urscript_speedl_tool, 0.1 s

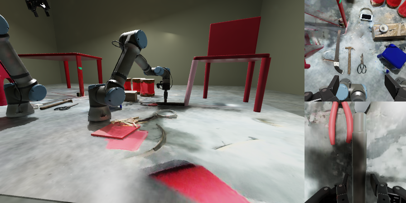R 128 278 1256, -5 96 -27, 17 28 95, 47. L -813 -395 1104, 5 93 37, 99 0 -11, 88. Camera 312, 0 21 98, 100 -1 0

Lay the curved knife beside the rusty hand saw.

speedl(in_tool([-0.003, -0.002, 0.019, 0.00, 0.00, 0.00]), a=5) # right
rq_move(118) # right
speedl(in_tool([0.000, 0.000, 0.000, 0.00, 0.00, 0.00]), a=5) # left
rq_move(0) # left
